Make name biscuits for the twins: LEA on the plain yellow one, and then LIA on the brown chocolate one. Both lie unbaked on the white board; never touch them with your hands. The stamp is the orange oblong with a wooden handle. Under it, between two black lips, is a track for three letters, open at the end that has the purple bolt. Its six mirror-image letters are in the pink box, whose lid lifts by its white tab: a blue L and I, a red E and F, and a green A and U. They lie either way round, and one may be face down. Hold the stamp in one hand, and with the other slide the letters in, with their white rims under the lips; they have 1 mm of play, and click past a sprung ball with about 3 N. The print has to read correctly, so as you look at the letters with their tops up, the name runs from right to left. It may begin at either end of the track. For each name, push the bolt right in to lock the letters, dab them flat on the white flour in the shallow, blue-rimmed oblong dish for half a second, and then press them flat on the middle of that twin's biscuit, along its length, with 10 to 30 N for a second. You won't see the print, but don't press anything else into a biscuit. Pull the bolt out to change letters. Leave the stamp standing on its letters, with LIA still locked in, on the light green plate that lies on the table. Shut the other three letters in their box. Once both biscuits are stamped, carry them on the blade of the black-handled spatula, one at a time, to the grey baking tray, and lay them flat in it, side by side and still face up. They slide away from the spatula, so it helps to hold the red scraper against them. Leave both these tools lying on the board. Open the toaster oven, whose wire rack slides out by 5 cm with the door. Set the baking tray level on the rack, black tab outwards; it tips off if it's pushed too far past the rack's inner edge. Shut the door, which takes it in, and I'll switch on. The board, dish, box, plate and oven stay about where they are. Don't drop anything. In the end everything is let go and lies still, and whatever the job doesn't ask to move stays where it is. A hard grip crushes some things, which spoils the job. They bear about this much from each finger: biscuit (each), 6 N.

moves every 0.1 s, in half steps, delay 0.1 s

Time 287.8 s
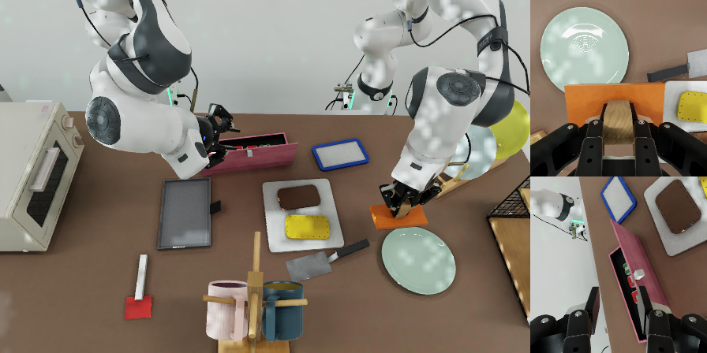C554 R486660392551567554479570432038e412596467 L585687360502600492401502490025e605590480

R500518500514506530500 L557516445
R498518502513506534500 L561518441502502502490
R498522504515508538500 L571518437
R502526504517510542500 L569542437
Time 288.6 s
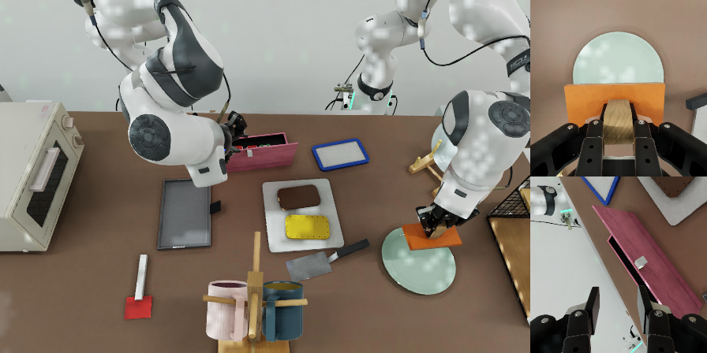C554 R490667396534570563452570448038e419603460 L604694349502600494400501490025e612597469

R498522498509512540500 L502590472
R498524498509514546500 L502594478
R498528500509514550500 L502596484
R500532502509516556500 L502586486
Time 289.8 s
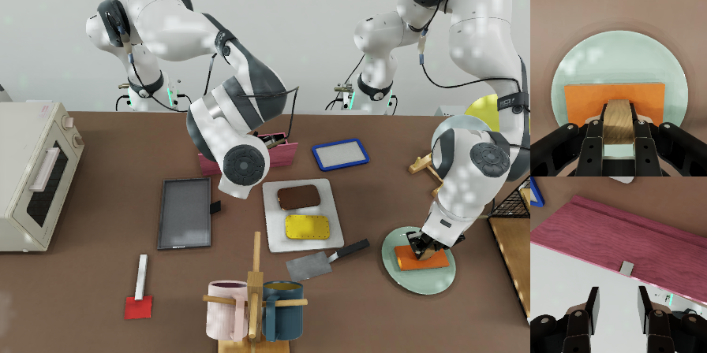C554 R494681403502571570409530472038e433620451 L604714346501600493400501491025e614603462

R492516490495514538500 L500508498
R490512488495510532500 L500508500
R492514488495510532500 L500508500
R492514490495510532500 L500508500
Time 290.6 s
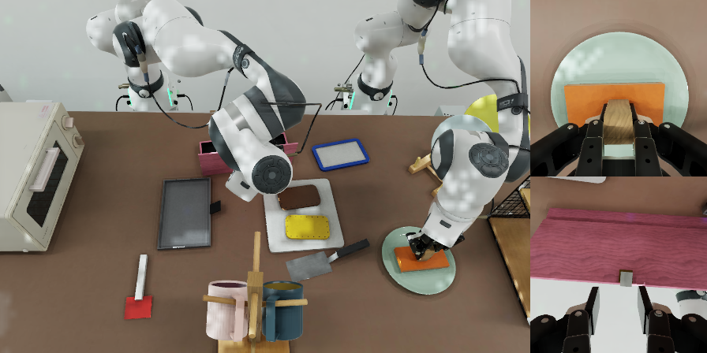C554 R496685404491569572402507481038e439631448 L604714346501600493400501491025e614603461

R486500484494504512500 L500508500
R486498484494504510500 L500508500
R486496486494502510500 L500508500
R486496486494502510500 L500508500
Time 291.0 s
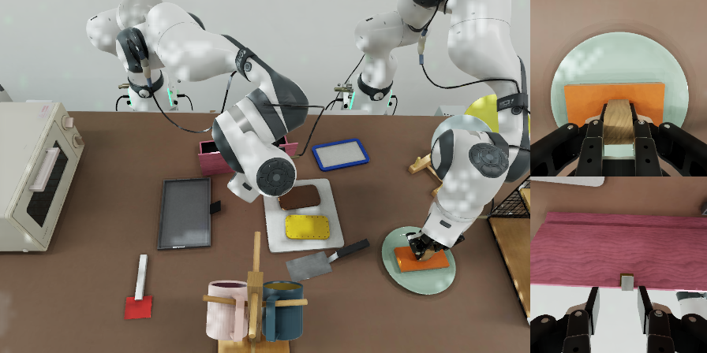C554 R496686404490569571402504481038e440635447 L604714346501600493400501491025e614603461

R488498488494502508500e500506498 L500508500
R494502492e498502498 L500508500
R496502496 L500508500
L500508500
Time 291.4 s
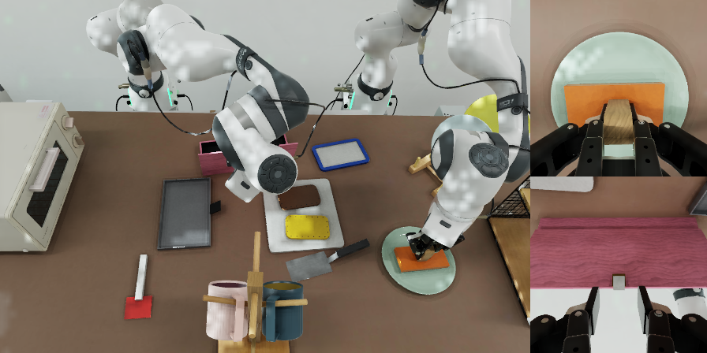C554 R494686402487571569402499482038e440636447 L604714346501600493400501491025e614603461

L500508500
L500508500
L500508500
L500508500
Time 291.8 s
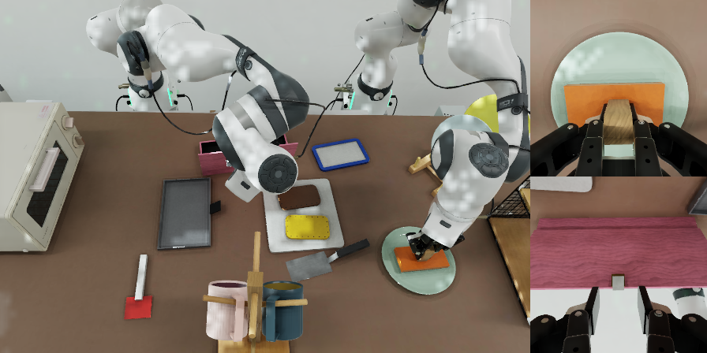C554 R494686402487571569402499482038e440636447 L604714346501600493400501491025e614603461

L500508500
L500508500
L500508500
L500508500
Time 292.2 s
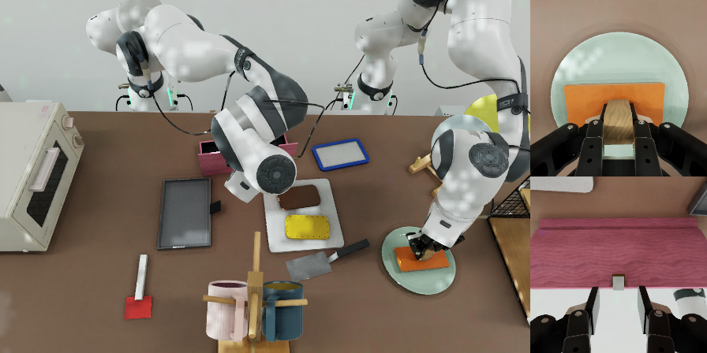C554 R494686402488571569402500482038e440636447 L604714346501600493400501491025e614603461

L500508500
L500508500
R498512514 L500508500502502502525
R496522524 L500508500502502502525
R491528538 L500478500502502502525
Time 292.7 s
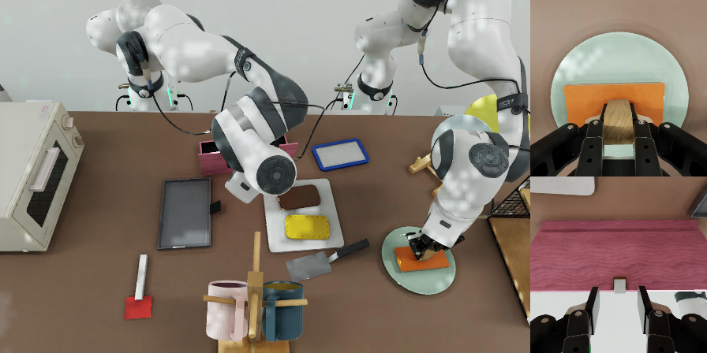C554 R495687402488571569401500483038e439635447 L604714346501600493400501491029e614603461

R485526548 L500444500500502502517
R481514544 L500434498500502502505
R479502532 L496408502500506502500
R482494520 L488392514500510502500
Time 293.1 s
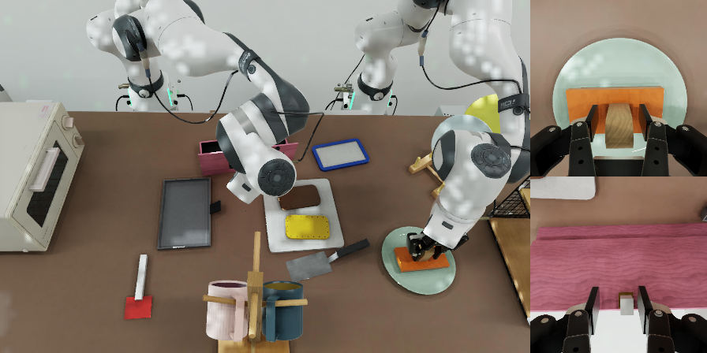C554 R495692406488571570401499484038e439627451 L605713344501600492400501490050e614603461

R484492510 L484380520500514504500
R488492504 L468398525498526508500
R490494500 L458422529494538510500
R490496500 L447450533492546512500
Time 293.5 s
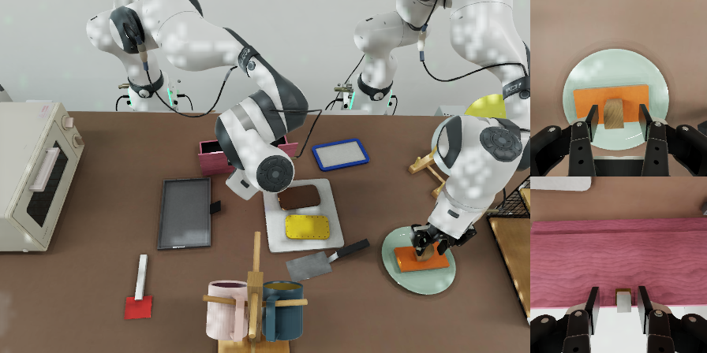C554 R494692408488570570401500483038e438623452 L601700342499599488400499500050e613601465

R494496498 L445470535490550512500
L445476535488552512500
L445476535486552512500
L445474535486552512500
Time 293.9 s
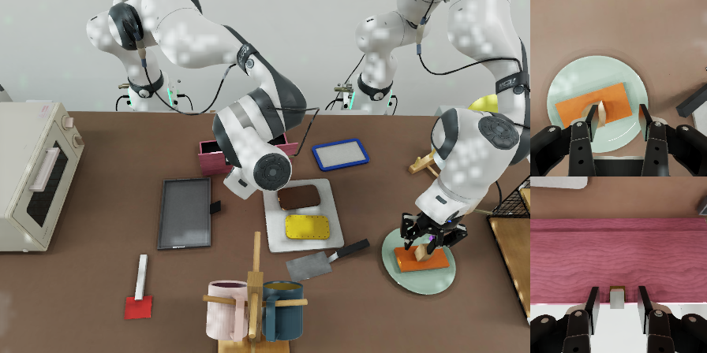C554 R493691408488571569402500482038e438622453 L594699343491598484403495522050e613599467

L447472535484552512500
L447474535484554510500
L447476535484554510500
L447484535484552510500
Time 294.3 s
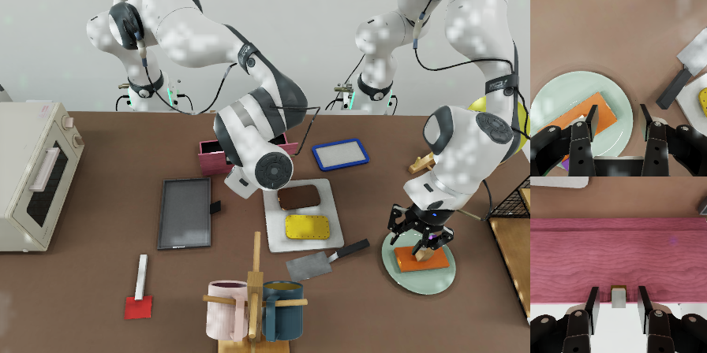C554 R493691408487571569402500482038e438622453 L584699344480596480414492550050e614597469

L447490533484552510500
L447496531484552510500
L446500527484552510500
L444504523484552512500
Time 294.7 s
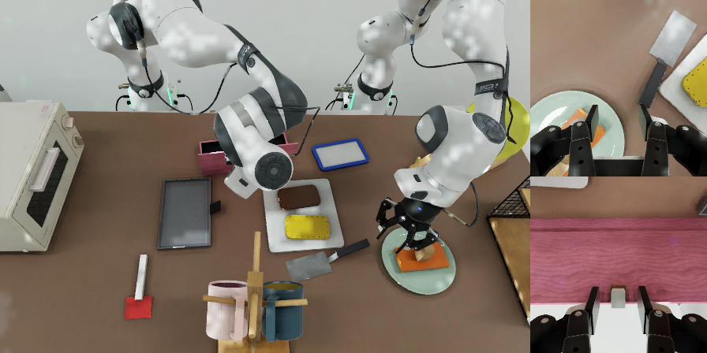C554 R493691408487571569402500482038e438622453 L578701346471594480428493569050e615597470

L442506519484552512500
L456504511488538512500
L460502507488534512500
L462500507490532512500
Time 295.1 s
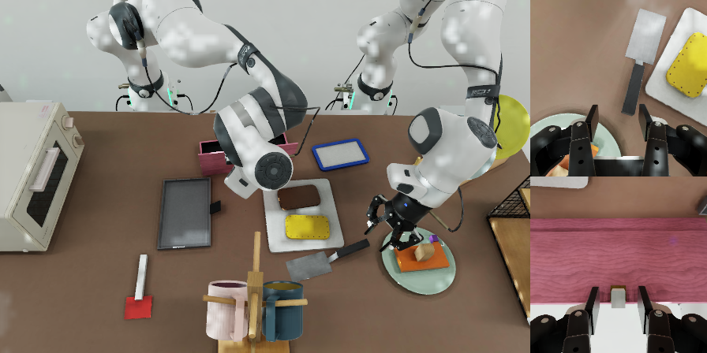C554 R493691408487571569402500482038e438622453 L571703349464591481445496583050e616598469

L462498507490532512500
L466496505492526510500
L470492504492522510500
L472490502492520510500
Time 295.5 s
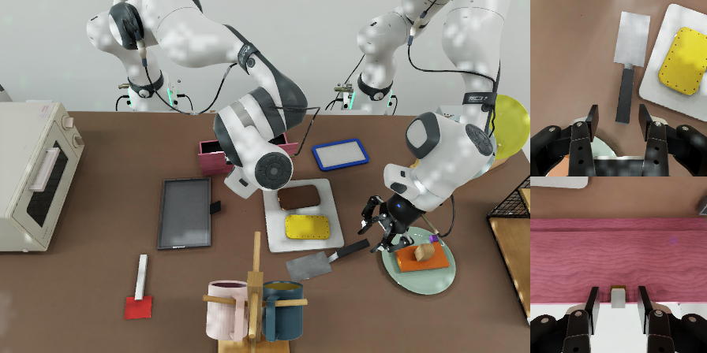C554 R493691408487571569402500482038e438622453 L567706350459590483457497590050e619600467

L472488502492520510500
L470488502492520510500
L470488502492520512500
L476486500494516510500
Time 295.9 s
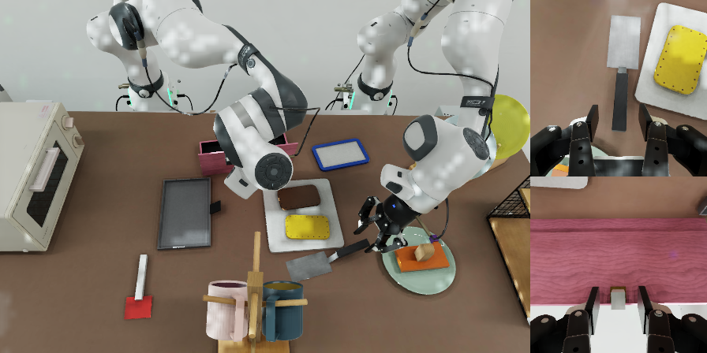C554 R493691408487571569402500482038e438622453 L564707350457589484464499593050e620601466

L482482498496512510500
L486480496496508508500
L488476496496506508500
L488476496496504508500
